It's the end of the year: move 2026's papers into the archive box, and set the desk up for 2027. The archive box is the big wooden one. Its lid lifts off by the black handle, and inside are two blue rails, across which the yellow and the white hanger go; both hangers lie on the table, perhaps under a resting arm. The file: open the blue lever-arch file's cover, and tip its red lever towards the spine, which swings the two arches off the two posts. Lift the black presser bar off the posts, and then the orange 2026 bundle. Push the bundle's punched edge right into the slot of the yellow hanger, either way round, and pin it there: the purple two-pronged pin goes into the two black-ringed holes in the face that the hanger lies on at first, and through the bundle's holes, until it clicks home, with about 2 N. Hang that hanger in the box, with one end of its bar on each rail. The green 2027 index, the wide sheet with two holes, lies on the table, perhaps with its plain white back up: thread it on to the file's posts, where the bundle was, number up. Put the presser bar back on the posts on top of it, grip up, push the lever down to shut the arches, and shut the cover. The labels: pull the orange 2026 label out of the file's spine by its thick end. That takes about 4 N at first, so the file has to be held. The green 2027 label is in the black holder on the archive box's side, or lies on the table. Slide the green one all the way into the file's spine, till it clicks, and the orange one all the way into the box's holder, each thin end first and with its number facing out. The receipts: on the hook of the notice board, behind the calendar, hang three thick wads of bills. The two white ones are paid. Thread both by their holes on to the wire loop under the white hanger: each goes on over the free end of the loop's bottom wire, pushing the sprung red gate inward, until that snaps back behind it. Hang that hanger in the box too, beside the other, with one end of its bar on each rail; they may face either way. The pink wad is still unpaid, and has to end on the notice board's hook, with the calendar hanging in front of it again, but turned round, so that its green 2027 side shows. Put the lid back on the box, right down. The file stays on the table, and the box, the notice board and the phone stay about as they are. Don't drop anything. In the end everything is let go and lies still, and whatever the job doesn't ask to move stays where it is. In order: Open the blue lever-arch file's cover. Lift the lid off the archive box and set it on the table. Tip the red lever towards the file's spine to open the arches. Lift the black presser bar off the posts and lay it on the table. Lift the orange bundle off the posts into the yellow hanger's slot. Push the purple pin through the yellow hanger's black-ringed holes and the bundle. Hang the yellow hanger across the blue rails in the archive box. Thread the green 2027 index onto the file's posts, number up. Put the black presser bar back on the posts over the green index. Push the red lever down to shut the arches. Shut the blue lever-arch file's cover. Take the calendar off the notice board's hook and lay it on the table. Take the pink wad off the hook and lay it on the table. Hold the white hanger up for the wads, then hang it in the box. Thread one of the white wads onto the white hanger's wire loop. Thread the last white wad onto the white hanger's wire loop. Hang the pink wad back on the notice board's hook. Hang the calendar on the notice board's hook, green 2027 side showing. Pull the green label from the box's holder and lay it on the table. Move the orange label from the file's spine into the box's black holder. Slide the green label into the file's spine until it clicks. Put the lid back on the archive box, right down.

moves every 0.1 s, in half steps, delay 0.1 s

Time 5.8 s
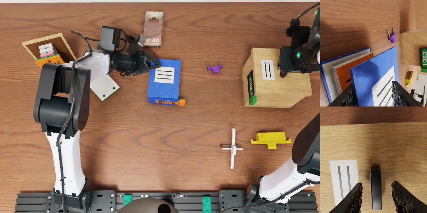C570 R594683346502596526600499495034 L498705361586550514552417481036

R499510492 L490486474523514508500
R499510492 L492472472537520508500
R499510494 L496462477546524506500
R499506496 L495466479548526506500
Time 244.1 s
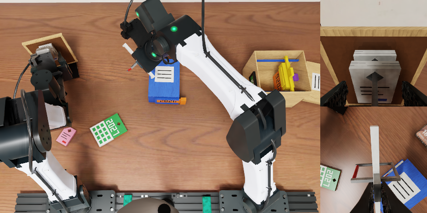C570 R484675350460588525565508575008 L410690366474520594596500526058

L500502500500500500460
L500502500500500500460
L500500500500500500462
L500500500500500500462
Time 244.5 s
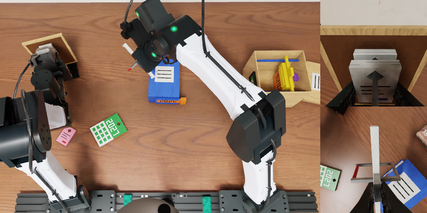C570 R484675350460588525565508575008 L410691366474520594596500526039

L500500500500500500462
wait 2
L505496495
L510492491502500500490
L510494491
L508494491
L508494491
L508494491
L508494491
L508494491
L506494491
L503494492
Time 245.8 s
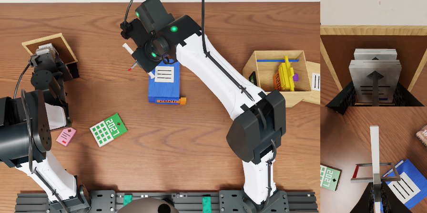C570 R484675350460588525565508575008 L410691365474520594596500527039

L503496494
L502496498
L502496500
hold
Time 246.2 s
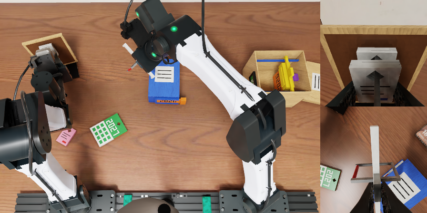C570 R484675350460588525565508575008 L410690364473520594596500527039

hold
hold
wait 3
L508498489
L514498476502502500490
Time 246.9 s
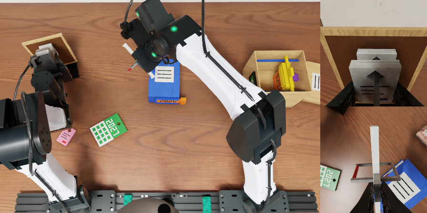C570 R484675350460588525565508575008 L410690364473520594596500527039

L515498468
L512500465
L510502465
L508500465
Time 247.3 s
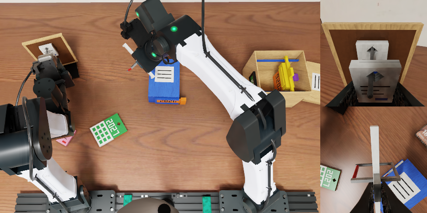C570 R484675350460588525565508575008 L413690359474519595596500526039

L508498463
L510498461
L513500456
L512502453
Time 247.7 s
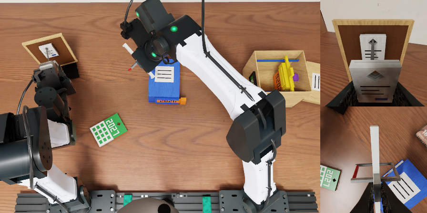C570 R484675350460588525565508575008 L415689352474519595596500526039

L512502449
L513502447
L534502465497516504490
L553504484497532508490
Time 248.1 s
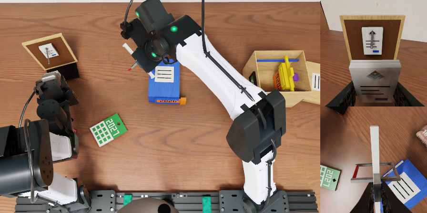C570 R484675350460588525565508575008 L418689343475519595597500526039

L574508496494546511490
L590516497490554513490
L594512495492558513490
L594510495494558513490
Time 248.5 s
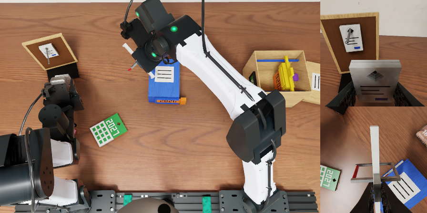C570 R484675350460588525565508575008 L427689342491520598600503508039

L591498503500556514490
L589486513504556515490
L587484510504556513490
L587482510506556513490
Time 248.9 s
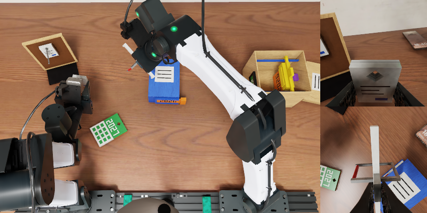C570 R484675350460588525565508575008 L440690341515523596598507483039

L588482506506556513490
L589486503504556513490
L587484502506556511490
L585482502508556511490
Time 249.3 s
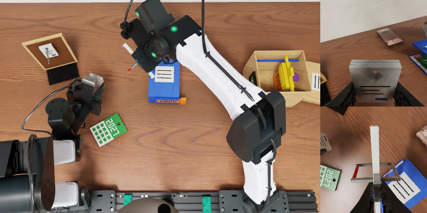C570 R484675350460588525565508575008 L453690341538525589590510458039

L581490501504554511490
L571498500503548509490
L561498500505542507490
L542500503503530505490
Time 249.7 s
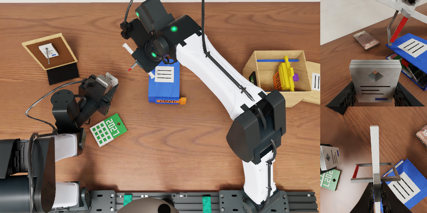C570 R484675350460588525565508575008 L464689340557528578578513439039

L521504508501516504490
L508504513503506505490
L505500517
L507498519502502500490
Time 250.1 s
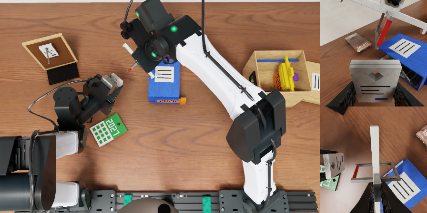C570 R484675350460588525565508575008 L467690339561528574573514434039

L508496524
L512502526
L512504528
L508504524
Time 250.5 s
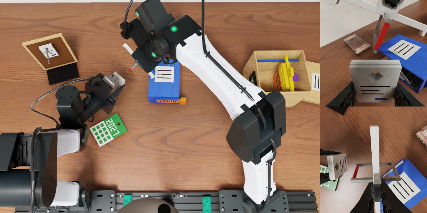C570 R484675350460588525565508575008 L468690341562528573573515433039

L507506519496498499490
L509508518
L507508517
L503508517
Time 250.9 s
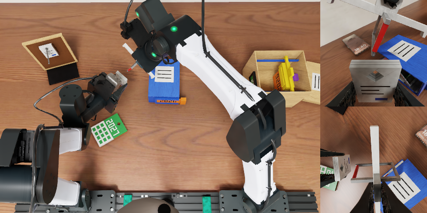C570 R484675350460588525565508575008 L470691341562528573573515433039

L499502516
L501500516
L501500516
L500500512
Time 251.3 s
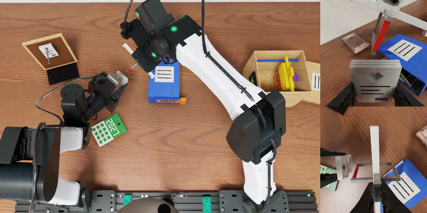C570 R484675350460588525565508575008 L470691342561529573573514433039

L501500506
hold
hold
hold
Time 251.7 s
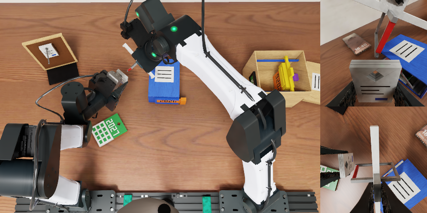C570 R484675350460588525565508575008 L470691343561529573573514433039

hold
L505500505
L509502508
L513502510
L511504510500500498490
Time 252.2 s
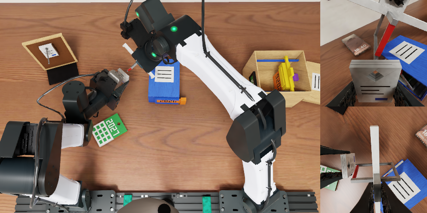C570 R484675350460588525565508575008 L471691344562529573573514433039

L505502507
L500502502
L500502500
hold
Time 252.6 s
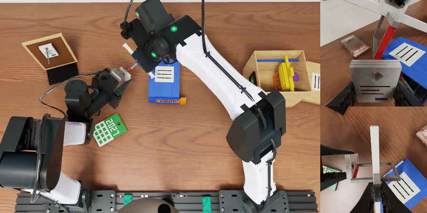C570 R484675350460588525565508575008 L472692345562528573573514433039

hold
L500500500
L504500501
L505500505
L507500507
L505502509
